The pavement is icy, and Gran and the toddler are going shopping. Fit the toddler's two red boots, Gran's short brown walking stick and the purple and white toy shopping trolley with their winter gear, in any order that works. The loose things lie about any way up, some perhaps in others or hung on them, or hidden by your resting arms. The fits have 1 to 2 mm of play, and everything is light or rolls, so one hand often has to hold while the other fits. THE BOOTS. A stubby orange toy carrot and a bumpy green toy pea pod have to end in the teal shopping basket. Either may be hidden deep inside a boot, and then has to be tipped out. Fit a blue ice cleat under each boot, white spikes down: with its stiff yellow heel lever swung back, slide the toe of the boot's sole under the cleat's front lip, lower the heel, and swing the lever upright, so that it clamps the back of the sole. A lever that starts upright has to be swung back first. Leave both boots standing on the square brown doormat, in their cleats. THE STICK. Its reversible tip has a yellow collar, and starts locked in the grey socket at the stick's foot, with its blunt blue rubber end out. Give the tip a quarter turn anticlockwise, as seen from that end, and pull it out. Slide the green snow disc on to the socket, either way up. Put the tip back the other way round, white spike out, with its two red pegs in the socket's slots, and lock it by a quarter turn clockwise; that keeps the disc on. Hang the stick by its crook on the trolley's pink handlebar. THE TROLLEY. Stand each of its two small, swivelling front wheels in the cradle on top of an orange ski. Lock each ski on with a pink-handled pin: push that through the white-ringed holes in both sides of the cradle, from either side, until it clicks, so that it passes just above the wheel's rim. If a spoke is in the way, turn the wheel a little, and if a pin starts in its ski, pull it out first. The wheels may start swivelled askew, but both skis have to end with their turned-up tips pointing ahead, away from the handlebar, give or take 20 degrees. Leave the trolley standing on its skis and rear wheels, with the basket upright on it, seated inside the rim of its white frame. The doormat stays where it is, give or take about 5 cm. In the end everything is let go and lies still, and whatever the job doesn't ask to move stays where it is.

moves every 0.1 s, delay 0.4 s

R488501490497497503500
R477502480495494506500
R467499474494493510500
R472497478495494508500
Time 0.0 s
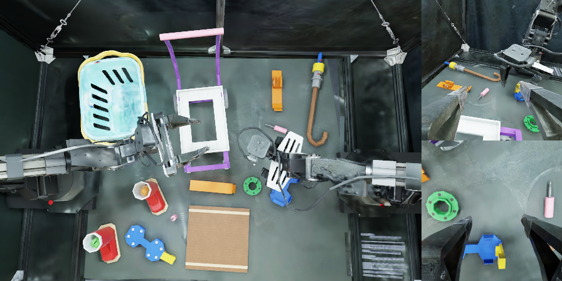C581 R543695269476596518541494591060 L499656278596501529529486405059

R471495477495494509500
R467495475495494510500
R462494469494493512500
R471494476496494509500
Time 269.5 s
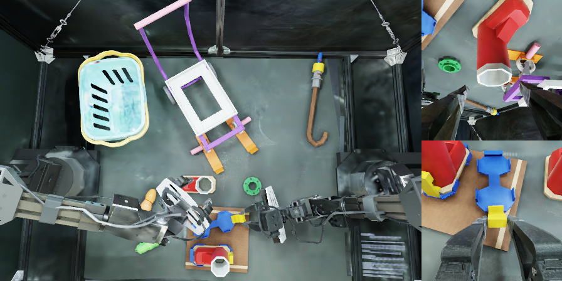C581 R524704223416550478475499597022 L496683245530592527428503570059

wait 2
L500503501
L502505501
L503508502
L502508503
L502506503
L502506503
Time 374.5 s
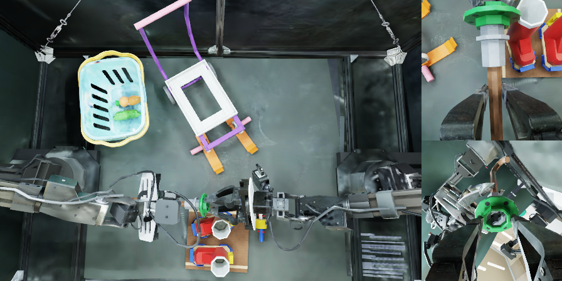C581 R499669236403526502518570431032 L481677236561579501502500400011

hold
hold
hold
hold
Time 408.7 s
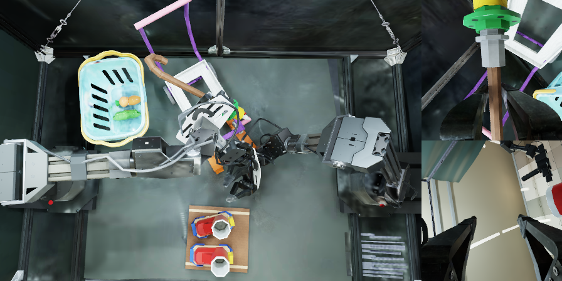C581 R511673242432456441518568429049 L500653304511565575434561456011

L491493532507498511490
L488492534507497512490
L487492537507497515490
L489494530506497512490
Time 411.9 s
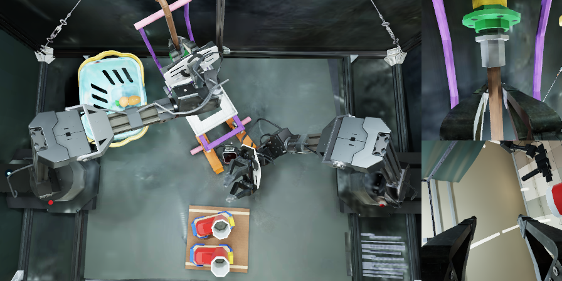C581 R511673242432456441518568429049 L477664344452534581414502449011

L499496500
L499497500
L499498500
L500497500
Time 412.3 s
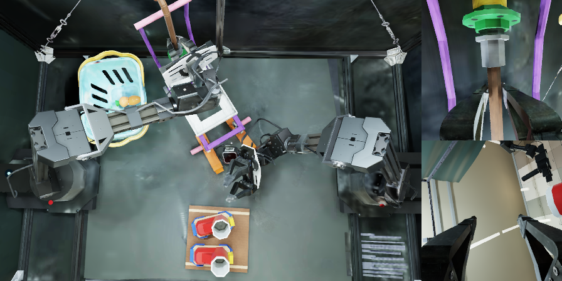C581 R511673242432456441518568429049 L475664345451533581415501448011

L500497500
L500498500
hold
hold
hold
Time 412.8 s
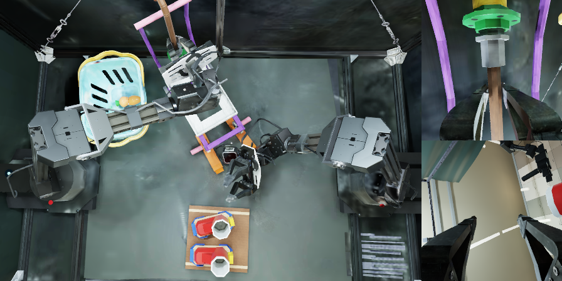C581 R511673242432456441518568429049 L475664345451533581415501448011

L499502501501499500490
L497506502501499501490
L498511502
L499516501
L501520500
L501523501498501502490
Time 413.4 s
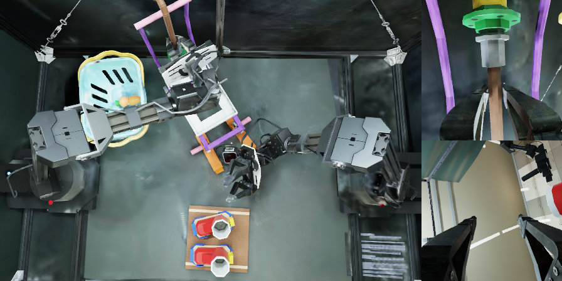C581 R511673242432456441518568429049 L475664345451533581415503447011

L501524500498501503490
L501522500498501503490
L501520500499500503490
L500519500
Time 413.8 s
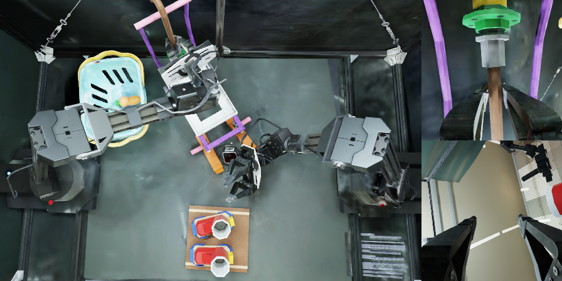C581 R511673242432456441518568429049 L474666345451532581415504447011

L500519500
L500519500
L501518500
L500515500498501502490
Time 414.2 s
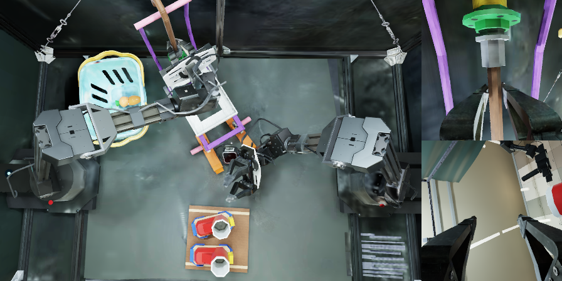C581 R511673242432456441518568429049 L475670345451532581415504447011

L500512500498501502490
L500511500
L500509499
L500509499
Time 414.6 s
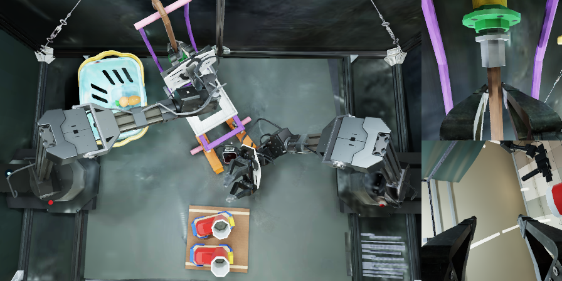C581 R511673242432456441518568429049 L475672345451532581415504447011

L500508500
L500506500
L500504500
L500502499
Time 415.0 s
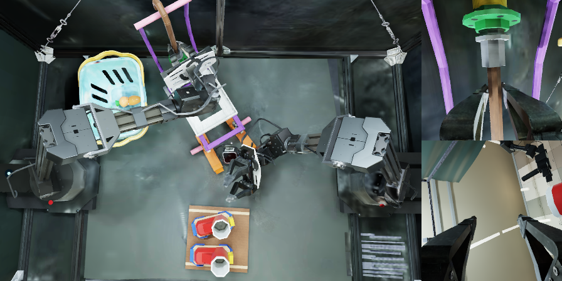C581 R511673242432456441518568429049 L475673346451532581415503448011

hold
hold
hold
hold
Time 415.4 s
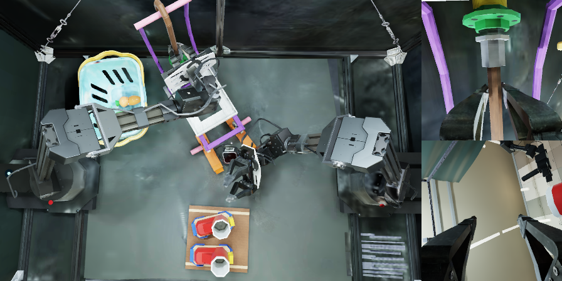C581 R511673242432456441518568429049 L475675345451533581415502448011

hold
hold
L500500500500500500531
L500500500500500500531
L501500499500500500523
L500499500500500500505
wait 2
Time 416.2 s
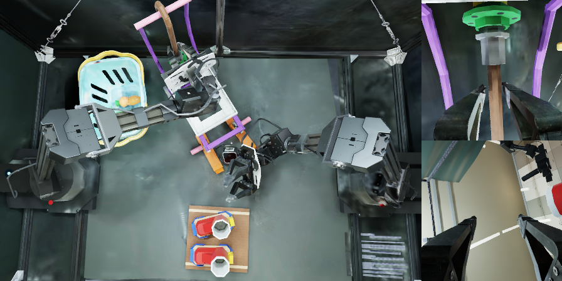C581 R511673243432456441518568429049 L475675345451533581415501448036

hold
L509490486
L519480471
L517470464501496494500
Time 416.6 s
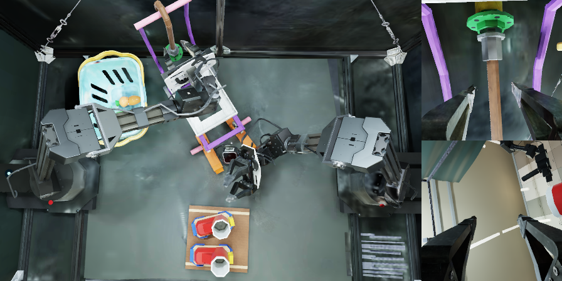C581 R511673243432456441518568429049 L475675345451533581415501448041

L510466463501494487500
L494466476502490482500
L482470487503487480500
L476475493503486479500
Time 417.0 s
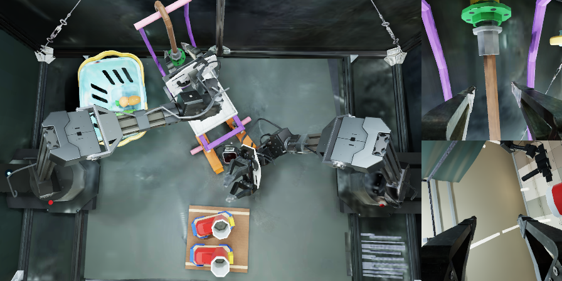C581 R511673243432456441518568429049 L478671339449532580416501446041

L473480495502486480500
L471483495502485481500
L471485493502485482500
L472486492502485482500
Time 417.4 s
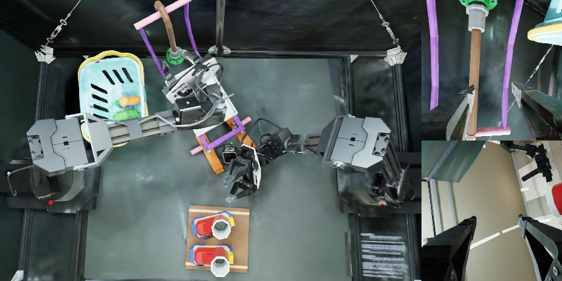C581 R511673243432456441518568429049 L474663331447541574426520436041

L472485491502485482500
L473487490502485482500
L473488489502485483500
L474489488502485483500
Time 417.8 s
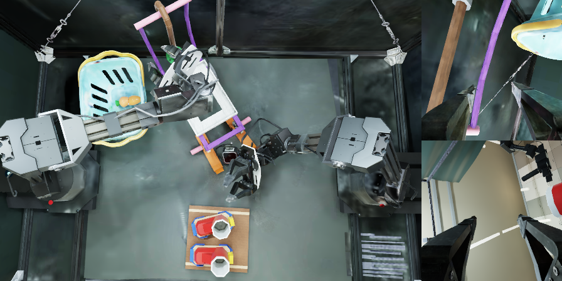C581 R511673243432456441518568429049 L464658329444552565445536424041

L474489487502484484500
L474490486502483484500
L475492485502483484500
L475492485502483484500
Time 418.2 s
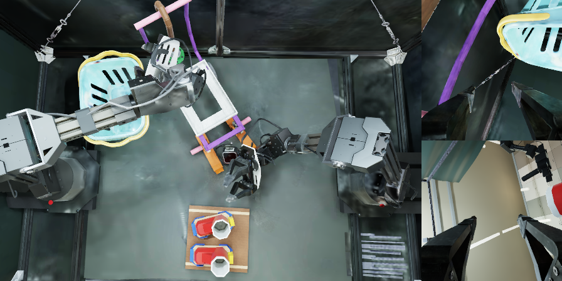C581 R511673243432456441518568429049 L455654325445562556469547418041

L477492484502483484500
L477494483501483485500
L478494482501483485500
L479495481501482486500
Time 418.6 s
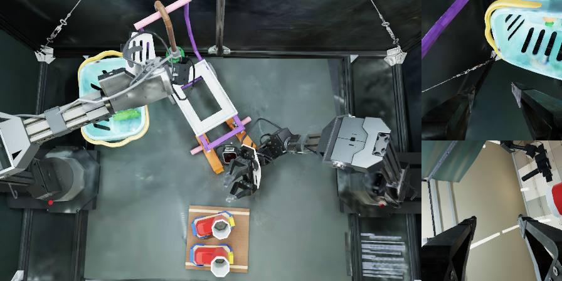C581 R511673243432456441518568429049 L447651321446569548493553416041

L480496481501482486500
L480497480501482487500
L481497479501482487500
L482497479500481487500
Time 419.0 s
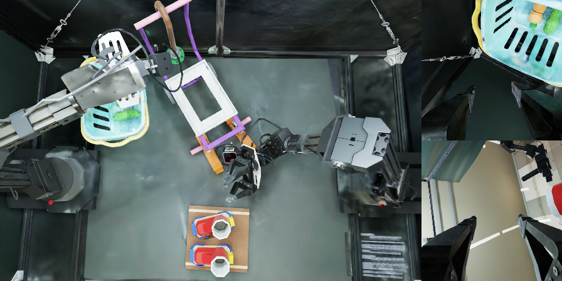C581 R511673243432456441518568429049 L438648314451579538525554419041

L483498478500481487500
L484499478500481488500
L485500477499481488500
L486502478498481488500
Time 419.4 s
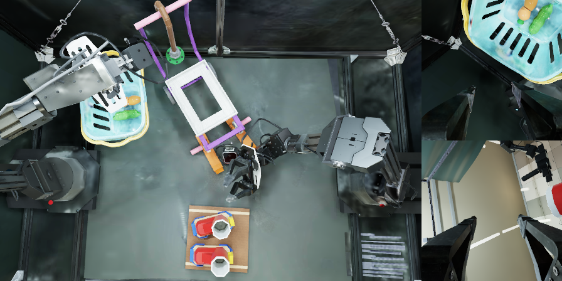C581 R511673243432456441518568429049 L431647306458586529551549429041

L487503478498481489500
L488505480498481489500
L489507481498481489500
L490510484497481490500
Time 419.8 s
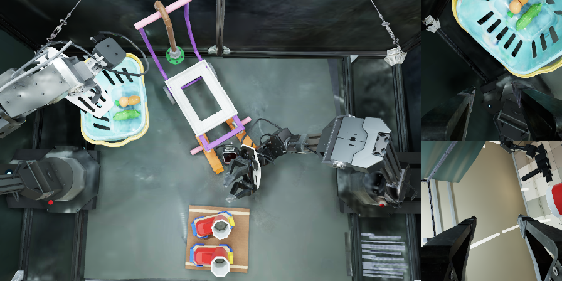C581 R511673243432456441518568429049 L425646298466592520573539444041

L492512486497481490500
L494515491497481490500
L496518495497480490500
L496526505497480490500
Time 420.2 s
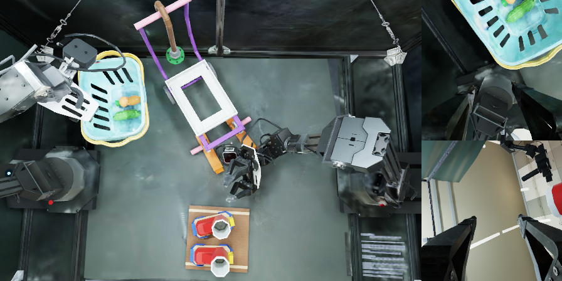C581 R511673243432456441518568429049 L420647291475596511589527464041

L496532513497480490500
L494535520498483492495
L493535524498487494495
L493533525498490496500
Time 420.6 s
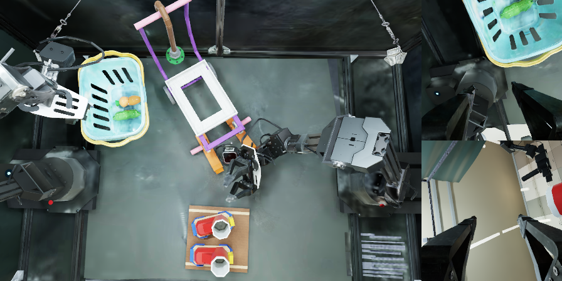C581 R511673243432456441518568429049 L417652288486599504598515486041

L496527520498493497500
L495523516499495498500
L494521513499495498500
L493520512499495498500
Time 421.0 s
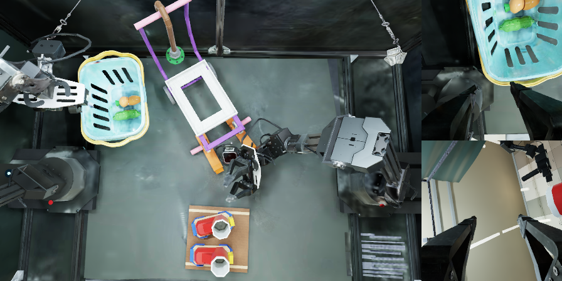C581 R511673243432456441518568429049 L414662296494600502600506505036

L494518511499496498500
L496515509499497498500
L497513507
L498512506498498499500
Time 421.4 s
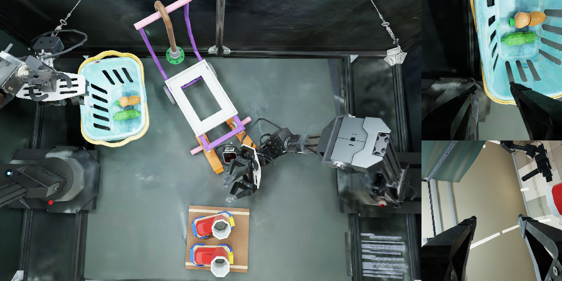C581 R511673243432456441518568429049 L412668301496600502599504512036

L498511506
L498511506498498499500
L498511506
L499510504499499499500
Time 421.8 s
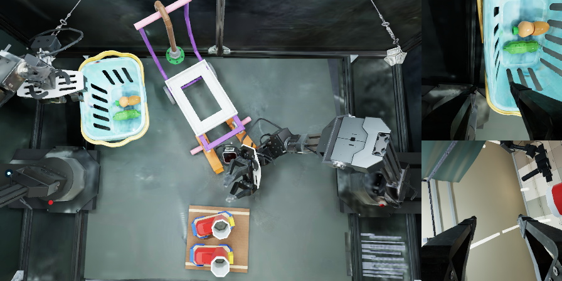C581 R511673243432456441518568429049 L410672303498600503599502515036

L500508502
L501505502
L502505501
L502505501
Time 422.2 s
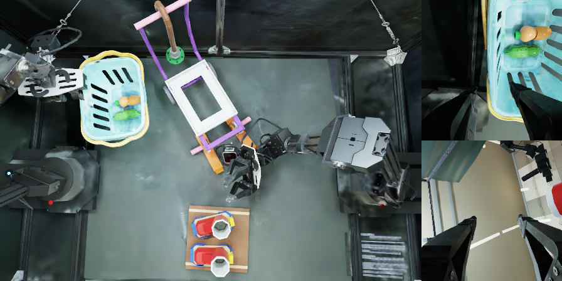C581 R511673243432456441518568429049 L409674305498600503598501518036

L501504501
L501503500
L501502501
hold
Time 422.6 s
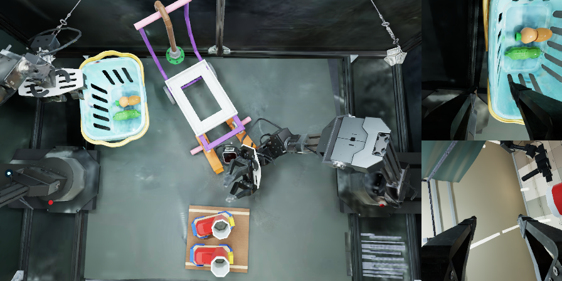C581 R511673243432456441518568429049 L409674305498600503598501518036

hold
hold
hold
L501511500
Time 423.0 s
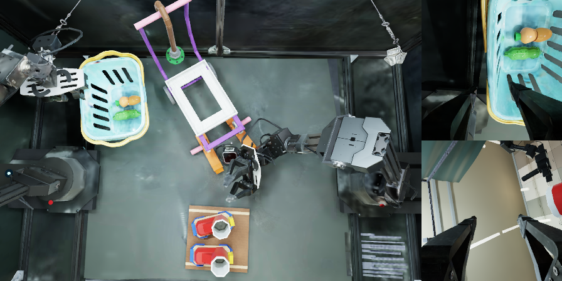C581 R511673243432456441518568429049 L409675305499600502598501518036

L500520499499500500500
L500519499
L501517499
L500515500
L501514500
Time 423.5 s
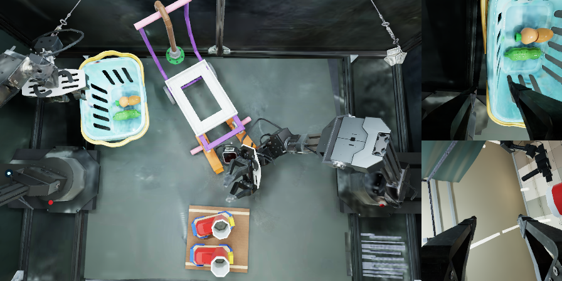C581 R511673243432456441518568429049 L409678305499600501598501518036

L501508500
L500507500
L500507500
L500508499
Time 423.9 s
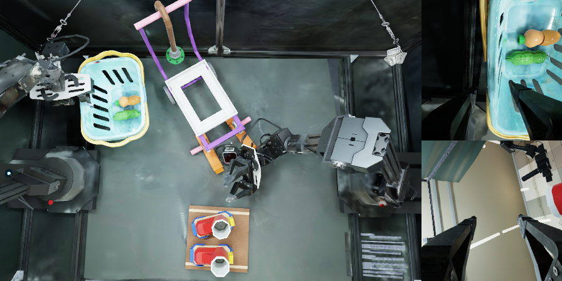C581 R511673243432456441518568429049 L409684305499600501598501518036

L500508499
L500509500
L500506500
L500503500
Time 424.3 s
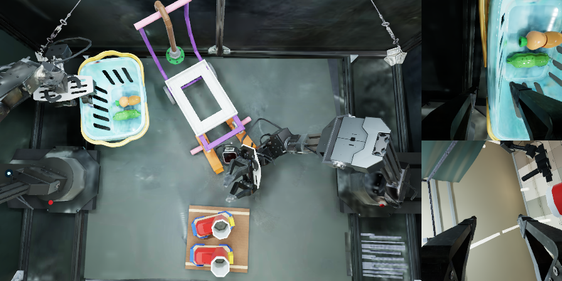C581 R511673243432456441518568429049 L409686305499600501598501518036

hold
hold
hold
hold
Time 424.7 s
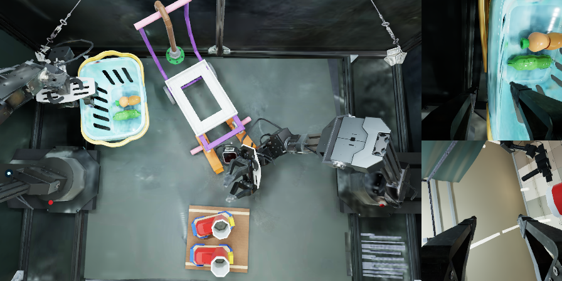C581 R511673243432456441518568429049 L409689305499600501598501518036

hold
L500500500500500500463
L500500500500500500463
L500500500500500500478
L500499500500500500487
L500499500500500500487
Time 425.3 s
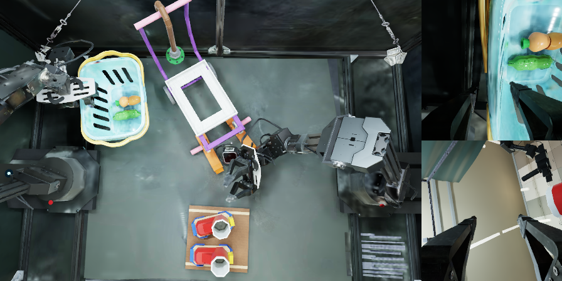C581 R511673243432456441518568429049 L409689305499600501598501518022

L501499500500500500487
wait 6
L503481499499499499490
L506462496499498498490
L518453490497493495490
L530454483496489492490
L537460475493489490490
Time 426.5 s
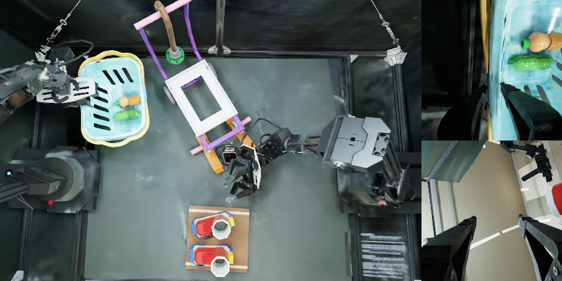C581 R511673243432456441518568429049 L409688304498600500598501518014

L537463471491489489490
L535463469490490490490
L533462467489491490490
L530461464488493491490
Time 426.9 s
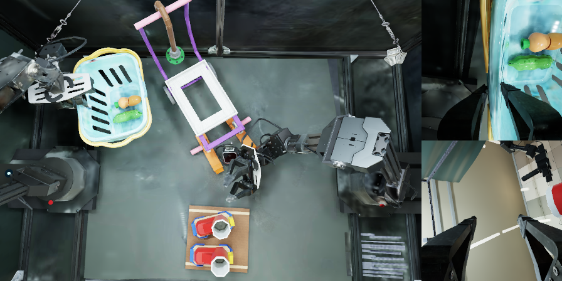C581 R511673243432456441518568429049 L417674297505600492595498530014

L527461463488495492490
L523460461488496493490
L520460460488497494490
L515459458487498495490
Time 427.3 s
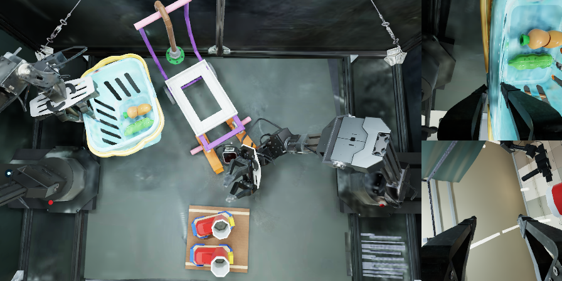C581 R511673243432456441518568429049 L427662285516596478590495543014

L512459457487500496490
L507459457487501497490
L503459456487502498490
L499459456487504500490
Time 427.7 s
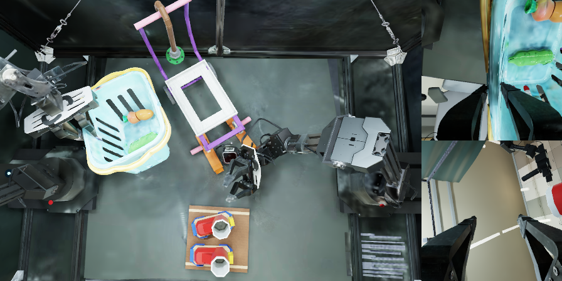C581 R511673243432456441518568429049 L434649271522591464587498549014

L497458457487505501490
L508465474493503505490
L519472491498501509490
L528489509503500507490
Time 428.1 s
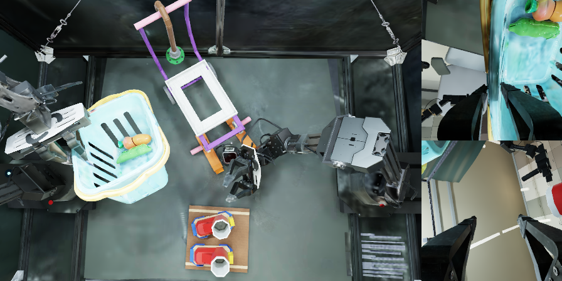C581 R511673243432456441518568429049 L434636256521584450587507548014

L530503521506498504490
L527509524507497502490
L526511525509497502490
L526513526510497502490
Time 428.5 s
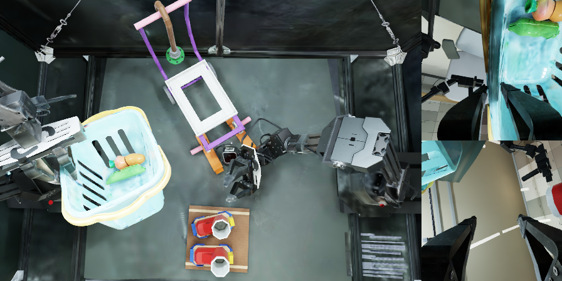C581 R511673243432456441518568429049 L438627250511583445587518546014

L524512524509498501490
L525513525509499500490
L526513527510499500490
L524512524509499500490
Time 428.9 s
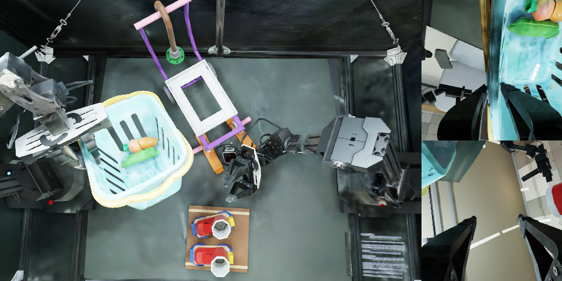C581 R511673243432456441518568429049 L447632260509589454584518551014

L524513525510500500490
L526514526511501500490
L525513524510501500490
L524513524510501499490
